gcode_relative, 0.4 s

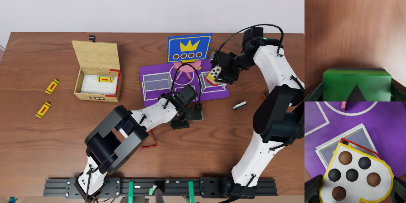R 458 -261 103, 18 30 -94, 93 -36 6, 69. L 274 -106 17, 2 -36 -93, -100 -4 -1, 58. Camera 67 36 793, 35 -1 -94, 0 -100 1

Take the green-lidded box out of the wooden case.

T1 G91 G1 X0.2 Y0.1 Z-1.4 A0.0 B0.0 C0.0 S28.1
T2 G91 G1 X1.0 Y-0.6 Z0.7 A-0.1 B-0.1 C0.0 S23.1
